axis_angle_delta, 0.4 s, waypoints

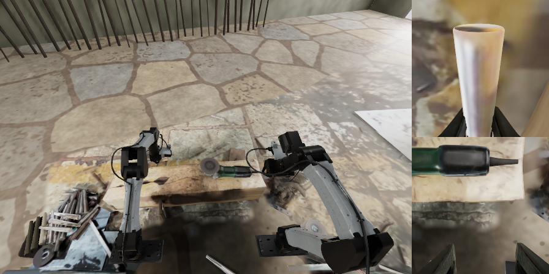R 241 -258 361, 29 16 -94, 3 -99 -16, 47. L 498 314 70, -2 2 -100, -97 -25 1, 20. Camera -102 43 1002, 65 -4 -76, -4 -100 2

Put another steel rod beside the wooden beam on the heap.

right position: 0.0 0.0 0.0; rotation: 0.16 -0.16 0.97 0.1; gripper: 4.8
left position: 1.8 4.2 7.9; rotation: 0.18 -0.48 0.86 13.7; gripper: 0.0
